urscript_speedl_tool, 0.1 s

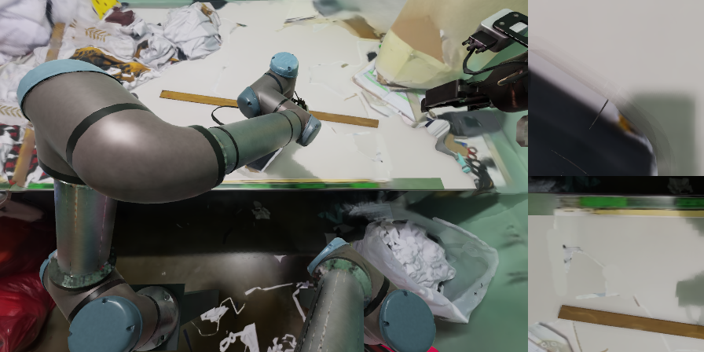R 354 337 308, -1 88 47, -100 -1 -2, 87. L 63 735 522, 0 100 0, 49 0 87, 10. Camera 771, 2 91 42, 100 -2 0

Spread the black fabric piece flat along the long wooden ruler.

speedl(in_tool([0.000, 0.000, 0.000, 0.00, 0.00, 0.00]), a=5) # right
rq_move(0) # right
speedl(in_tool([0.000, 0.000, 0.000, 0.00, 0.00, 0.00]), a=5) # left
rq_move(254) # left
